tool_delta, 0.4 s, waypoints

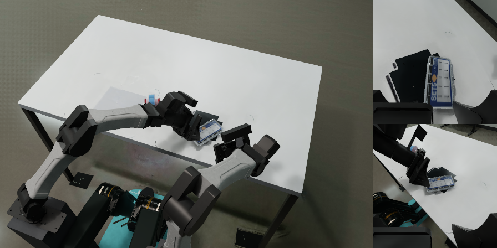R 140 941 565, -36 58 73, 90 2 43, 74. L 22 1019 722, 69 66 30, 59 -27 -76, 73. Camera 1049, 0 80 60, 100 0 0

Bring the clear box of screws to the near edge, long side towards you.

R500500500500500500501 L496512503504501503500
